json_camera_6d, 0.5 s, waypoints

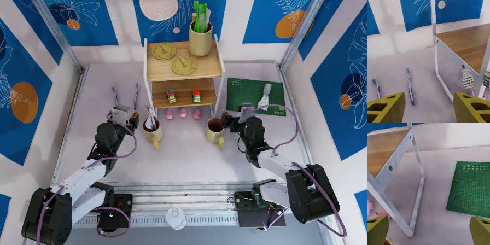R 221 -40 955, -22 -66 72, 97 -7 23, 76. L -227 -42 905, 23 -75 61, 97 24 -7, 44. Camera 960, -1 -50 -87
{"right": {"position": [0.221, -0.040, 0.955], "rotation": [0.104, -0.746, -0.657, 0.970, -0.070, 0.233], "gripper": 0.076}, "left": {"position": [-0.227, -0.042, 0.905], "rotation": [0.097, -0.610, -0.787, 0.968, 0.242, -0.068], "gripper": 0.044}}

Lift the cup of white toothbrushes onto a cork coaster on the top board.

{"right": {"position": [0.332, -0.090, 1.017], "rotation": [0.116, -0.904, -0.412, 0.993, 0.119, 0.019], "gripper": 0.076}, "left": {"position": [-0.168, 0.026, 0.872], "rotation": [0.026, -0.590, -0.807, 0.990, 0.127, -0.061], "gripper": 0.045}}
